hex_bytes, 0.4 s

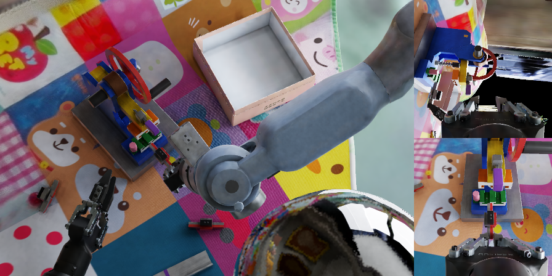R -69 1036 374, -33 87 36, 74 0 67, 10. L -162 898 303, 32 4 95, -7 -100 6, 31. Camera 1113, 0 92 39, 100 0 0

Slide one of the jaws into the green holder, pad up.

7DD7BB84D7FC801807FFF800800800800800800B27
